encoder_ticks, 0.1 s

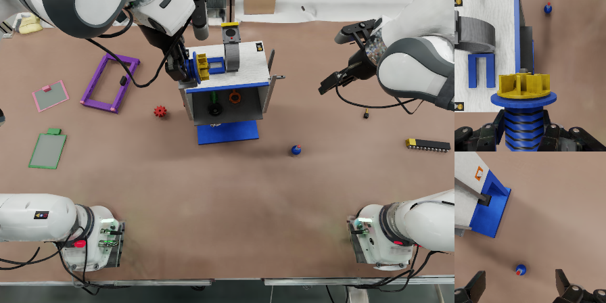R joints 18 -30 8 -146 16 128 -7, 383 -297 324, 13 23 -96, 44 -89 -15, 83. L joints -1 -21 -40 -111 -19 106 47, 334 129 470, 5 -15 -99, -99 -11 -3, 44. Camera -51 23 935, 35 0 -94, 0 -100 -1
2252,1702,2138,389,2228,3508,1965,83,2033,1808,1591,790,1836,3254,2588,44

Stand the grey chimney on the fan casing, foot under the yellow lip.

2198,1752,2156,454,2172,3452,2065,83,2054,1870,1581,829,1876,3253,2584,4
